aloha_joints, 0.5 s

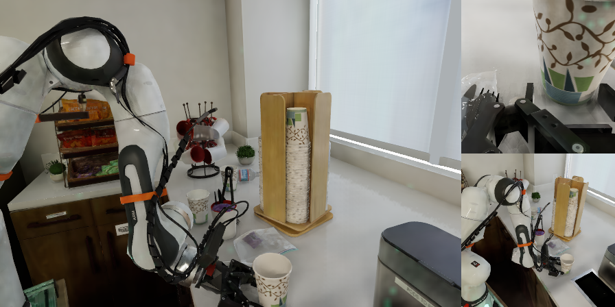R joints 13 30 -15 -145 -135 122 2, 490 -168 13, 65 -65 -39, -71 -70 0, 71. Camera 154 -568 527, 54 80 -28, 82 -57 -6
[0.230, 0.519, -0.263, -2.536, -2.364, 2.134, 0.027, 0.80]

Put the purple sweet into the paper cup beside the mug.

[0.240, 0.477, -0.254, -2.576, -2.335, 2.126, 0.010, 0.81]
